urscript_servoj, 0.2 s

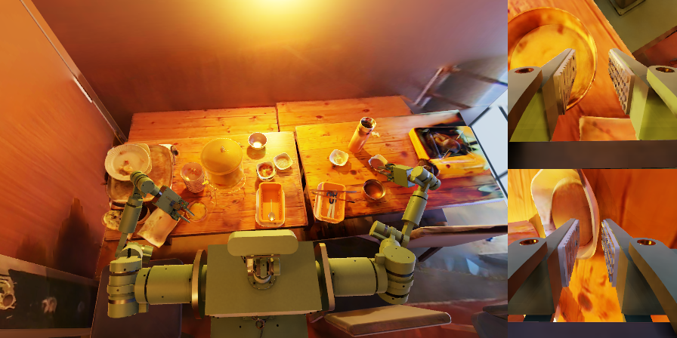R joints 140 -65 109 50 30 -75 -137, 601 -702 34, 63 18 -75, -72 -20 -66, 20. L joints -111 -71 106 -111 -60 118 80, 355 327 78, -19 -44 -88, -85 52 -7, 30. Camera -119 22 1366, 49 -1 -87, -4 -100 -1
servoj([2.4354, -1.1360, 1.9060, 0.8674, 0.5299, -1.3056, -2.3914]) # right
rq_move(194) # right
servoj([-1.9300, -1.2401, 1.8497, -1.9310, -1.0550, 2.0586, 1.3922]) # left
rq_move(166) # left

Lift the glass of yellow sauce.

servoj([2.4059, -1.1210, 1.9180, 0.9582, 0.5427, -1.3721, -2.3644]) # right
rq_move(189) # right
servoj([-1.9010, -1.2489, 1.8659, -1.9328, -1.0275, 2.0332, 1.4033]) # left
rq_move(161) # left
